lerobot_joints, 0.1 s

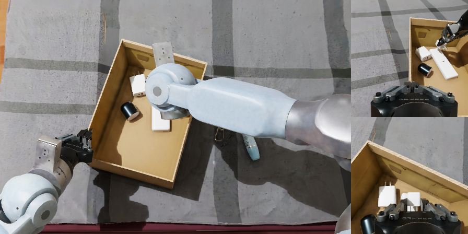R joints 21 83 -79 69 138 -19 54, 611 66 59, 42 6 -90, 17 -99 1, 26. L joints 55 -22 4 -120 -76 27 -27, 468 234 107, 67 -23 -71, -29 -96 3, 3. Camera 115 40 1234, 32 0 -95, -1 -100 0
{"right_j1.pos": 21.3, "right_j2.pos": 83.1, "right_j3.pos": -78.5, "right_j4.pos": 69.3, "right_j5.pos": 137.9, "right_j6.pos": -18.8, "right_j7.pos": 53.8, "right_grip.pos": 25, "left_j1.pos": 54.8, "left_j2.pos": -22.2, "left_j3.pos": 4.0, "left_j4.pos": -120.0, "left_j5.pos": -76.2, "left_j6.pos": 27.3, "left_j7.pos": -26.9, "left_grip.pos": 2}

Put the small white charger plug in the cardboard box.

{"right_j1.pos": 18.2, "right_j2.pos": 83.9, "right_j3.pos": -77.3, "right_j4.pos": 66.8, "right_j5.pos": 135.7, "right_j6.pos": -19.2, "right_j7.pos": 53.3, "right_grip.pos": 13, "left_j1.pos": 54.8, "left_j2.pos": -22.2, "left_j3.pos": 4.0, "left_j4.pos": -120.0, "left_j5.pos": -76.2, "left_j6.pos": 27.3, "left_j7.pos": -26.9, "left_grip.pos": 0}
